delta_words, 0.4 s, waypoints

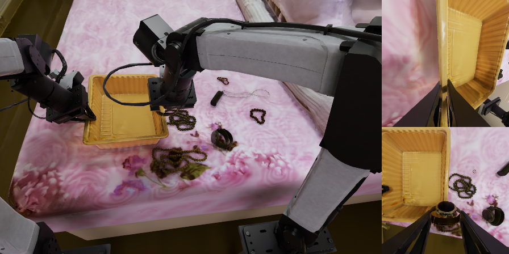R -33 423 389, -18 93 33, 97 10 24, 54. L -242 481 385, 36 90 23, 89 -40 20, 11. Camera 561, 5 79 61, 100 -7 0

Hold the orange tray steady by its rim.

R left 52 up 1 near 2 cw 3 tipright 1 close 4 L right 0 close 4
